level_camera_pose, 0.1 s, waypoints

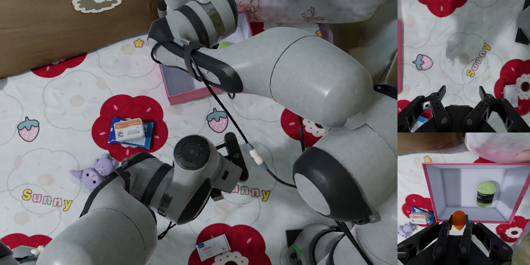R -12 951 408, 6 99 -15, 97 -2 25, 36. L 38 1031 118, 15 99 -1, 29 -5 -96, 89. Camera 1111, 0 97 22, 100 0 0
R497738352506599485597498525036 L510758279515599499529495404089

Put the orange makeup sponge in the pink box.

R497738352507599486597497525002 L511756268508600501531498405089
